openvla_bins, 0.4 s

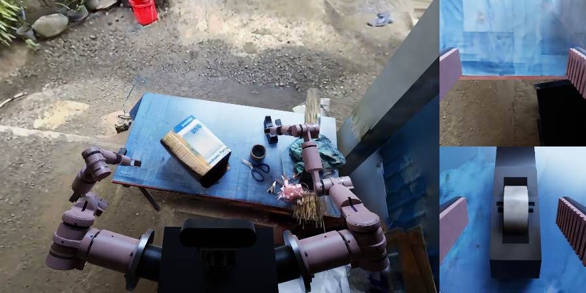R 294 -95 1434, -11 -8 99, 98 -16 9, 65. L -405 78 1185, 8 17 98, 99 13 -10, 75. Camera 1269, 0 -50 -87

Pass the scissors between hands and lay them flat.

104 173 78 101 125 91 191 199 100 117 145 152 157 202
